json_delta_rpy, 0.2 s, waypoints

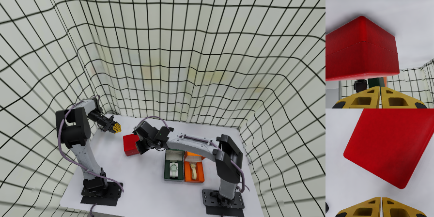R 194 137 125, 16 54 -83, 69 -66 -29, 0. L 297 288 104, -13 -75 -65, 97 -24 9, 0. Camera -110 7 793, 66 3 -75, 6 -100 2

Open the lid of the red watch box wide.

{"right": {"position": {"x": 21.3, "y": -20.6, "z": -8.1}, "rotation": {"roll": -0.1, "pitch": 4.1, "yaw": 7.8}}, "left": {"position": {"x": -18.1, "y": 2.8, "z": 6.4}, "rotation": {"roll": 3.7, "pitch": 7.1, "yaw": 5.1}}}
